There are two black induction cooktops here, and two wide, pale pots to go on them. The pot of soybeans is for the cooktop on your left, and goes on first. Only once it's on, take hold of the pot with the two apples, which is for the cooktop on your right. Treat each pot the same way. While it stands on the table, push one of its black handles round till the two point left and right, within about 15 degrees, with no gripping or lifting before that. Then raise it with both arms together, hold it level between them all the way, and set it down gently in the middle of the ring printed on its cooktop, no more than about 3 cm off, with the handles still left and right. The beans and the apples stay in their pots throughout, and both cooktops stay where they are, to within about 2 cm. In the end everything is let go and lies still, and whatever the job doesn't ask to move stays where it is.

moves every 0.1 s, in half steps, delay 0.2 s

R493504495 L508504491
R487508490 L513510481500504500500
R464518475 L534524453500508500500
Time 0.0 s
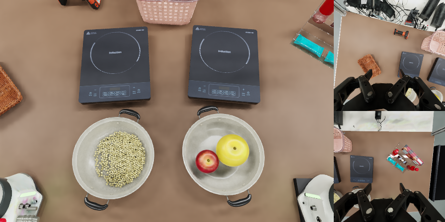C569 R635588388504600497600496499088e630546273 L367596400501600505598498521088e366546278

R445526462501500502500 L555534428501512502500
R419540440503502503500 L579546395501518502500
R401548421504502505500 L594556369503522503500
R388556406504502507500 L600564352503524503460
R380560397504504507500 L601570343503526503460
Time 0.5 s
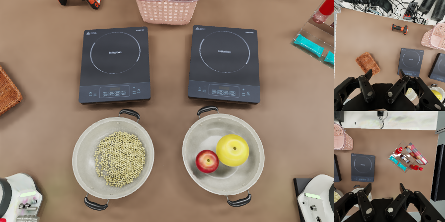C569 R625593384504600496600496500088e629545268 L377602390501600502599499515088e368544269

R379564392505504509460 L596574340503526503460
R381566391505504509460 L593576342504524502460
R382566393505504509460 L591576346504524502460
R383566394505504509460 L589574348504524502460
R385566396505506509464 L590574349507526502460
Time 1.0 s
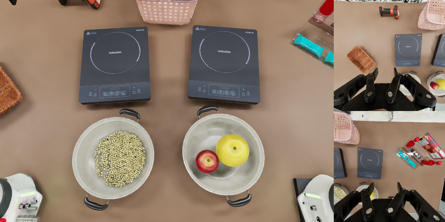C569 R602605368500600496600500501067e629542254 L397615364499600500600501500045e372542248

R386564397505506509474 L590572352507526502465
R387564399504506507483 L590572355506524501475
R387562402502506509492 L590572358506524501485
R388562403503506510500 L589572360506522501495
R388562406503504510500 L591572362506522501500
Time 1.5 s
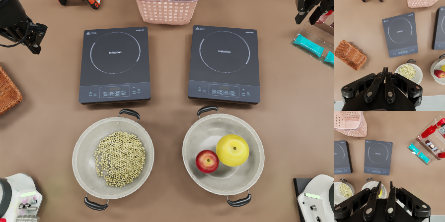C569 R579617351497600497600503501031e629542243 L416629338497600499599502484000e372545229

R389560408505504509500 L588572362506518501500
R389560408504506507500 L584572363506518501500
R388558406504506507500 L578572365506516501500
R389558408502506509500 L573572366506514501500
R389558410502506509500 L566570367506512501500
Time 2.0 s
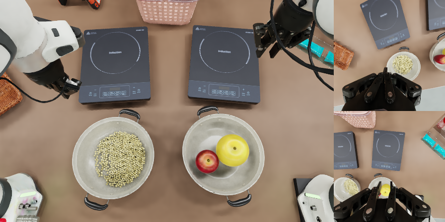C569 R557630335493600498600507502031e628543238 L434643311496600499595504469000e368549217

R389560413502506509500 L562570368504510499500
R387560414502506509500 L556570370504508499500
R383564415499504508500 L552572371504506499500
R381564417499504508500 L546572371504504499500
R380566418498504507500 L542572372504504499500
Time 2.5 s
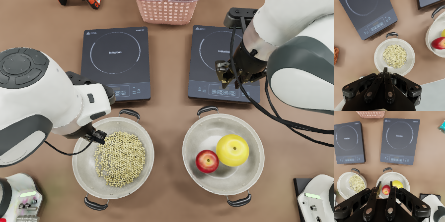C569 R535641319489599500599511502031e626543237 L446656285494600499592505460000e363552212

R378564419498506507500 L537572373
R379564421496506508500 L534572372503502497500
R390558430498504507500 L531572375
R399550441498504504500 L527570376
R414538457 L521562391
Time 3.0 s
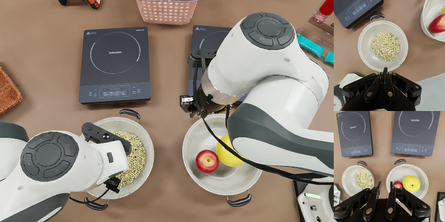C569 R514653302485599500599515501031e620543243 L453669261494600501590506456000e360553210

R422530466498504504500 L517554405
R439518480 L513540432
R453512487 L512530451
R471504496 L511518470
R479498499 L510510481
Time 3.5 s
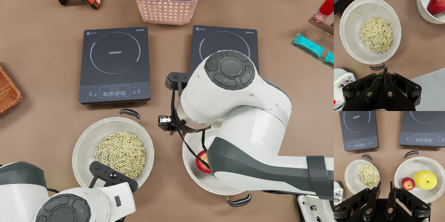C569 R503660295483598500598517500031e614544251 L455678245493600502590507456000e360553211

R486496502 L511504488
R487494503 L511502491
R488494502 L509500492
R488494502 L509500492
R490496501 L509500492
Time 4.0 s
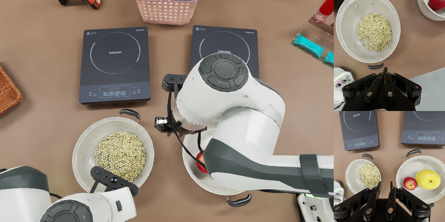C569 R502660295482598500598518500031e613544253 L455679244494600501590506457000e361552212

R494498499 L506500492
L503500495
hold
hold
hold
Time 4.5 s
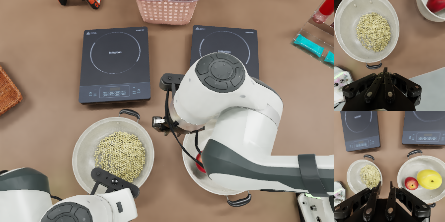C569 R500660295482598500598518499031e612544253 L456679243495600501590505458000e361552212

hold
L500512500
L501524502
L501556502
L499584506
L495598509
L492600506
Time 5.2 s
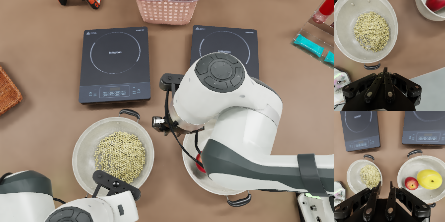C569 R500660295482598500598518499031e612544253 L457685242496600503590505457000e366551215

L483576504494498502500
L471554503494498502500
L458528506497496503500
L446516511
L439508517503494503500
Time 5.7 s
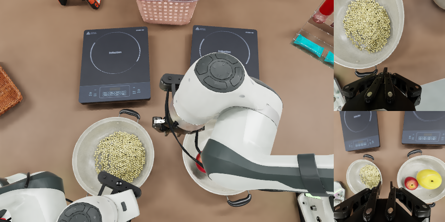C569 R500660295482598500598518499031e612544253 L455698242496600500591504459000e377548222

L434504518503494503500
L426502527505492506500
L420500535506490511500e441518448
L415498542507488518500e444522440
L415494548507488520500
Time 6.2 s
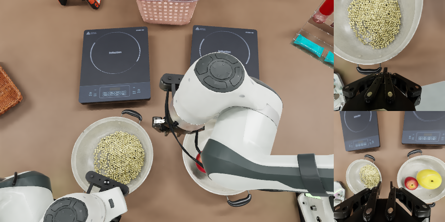C569 R500660295482598500598518499031e612544253 L444699242493600498593506464000e373547222

R500500500 L417492553506488523500
R498502501 L418492555505486522500
R498504501 L420492557504486523500
R496508501503500500500 L419492559501486523500
R493512501 L422492565498486523500
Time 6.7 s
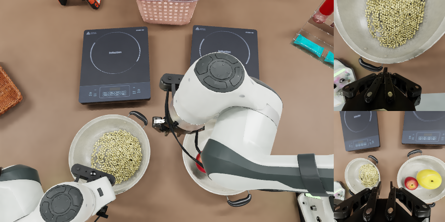C569 R500660295482598500598518499031e612544253 L432700248481598496595517473000e369549218

R489518499 L423492570497486521500
R483524498504502502500 L425492573493488519500e528504493
R479532497 L428492573488488520500e538502502
R471538496504502505500 L431492576484490516500
R468542496504502507500 L435492578482490513500
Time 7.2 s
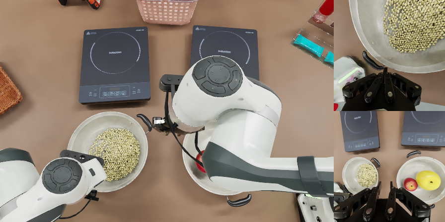C569 R500661295484599503599516500031e611545255 L420700257472595490595526483000e372549219

R465548495504502507500 L439494574478488508500
R464550494505502506500 L441496570477488504500
R464554494505502506500 L447496565476488499500
R462556492505502506500 L453496565476488494500
R462556495502502506500 L458498566480488488500
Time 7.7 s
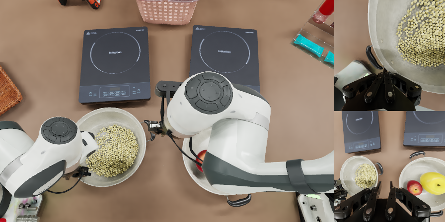C569 R497667295483598509599517500031e608546259 L412699271470593478595528490000e379548225

R462554495501502507500 L464498569483490486500
R462552495501500507500 L472500557488494486500
R465550495499500506500 L479500546491498489500
R468546493 L486490524494502492500
R470544492497500505500 L489478512496504495500e500508469
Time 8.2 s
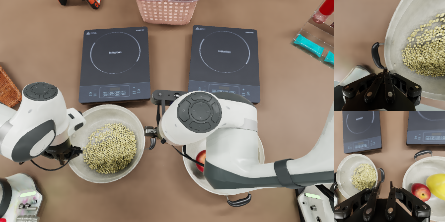C569 R493674296482598513598518500031e603549265 L407699282480593468598520499000e383545234

R471542493498500507500 L488452502497506497500e489522415
R474540493498500507500 L487428497499506498500
R475538492 L485420510499506493500
R477536491 L484422524501506486500
R478532489 L479442554499504474531
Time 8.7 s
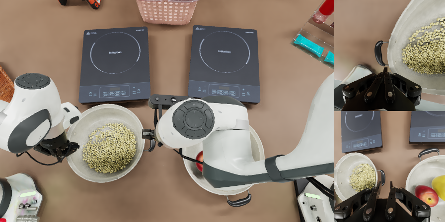C569 R491680296481597514598519500031e600551269 L406693282482592465598518499000e382546231

R480530491 L478462573497502466531
R481526490 L479478578495500463529
R482524491 L477490576492500462519
R482522491 L486496561493502470510
R484520490 L493500545492504478500
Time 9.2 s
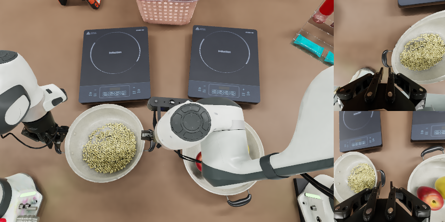C569 R490683296481597514598519500031e598552271 L403686295499594467600501501030e381547226

R484518490 L499500524493506485500
R484516490 L499500511495506491500
R485514492 L497498505496508495500
R485514492 L493498504497508497500
R487514490 L493496504499508498500
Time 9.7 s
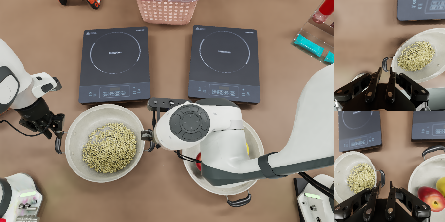C569 R490684296481597514598519500031e597553271 L404686300508593465600492503031e381545234

R488514492 L491498502499506498500
R492510494 L491498502
R495504497 L493498501
L494498499
hold
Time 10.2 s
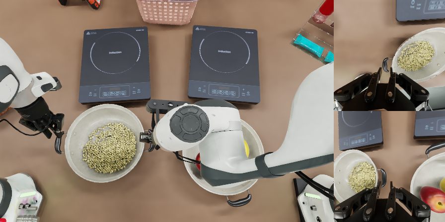C569 R488686294479597512598521500031e596554272 L403686301508593465600492500031e381545235

R501496502
L502498496
L502498496
R503498500
R503498500
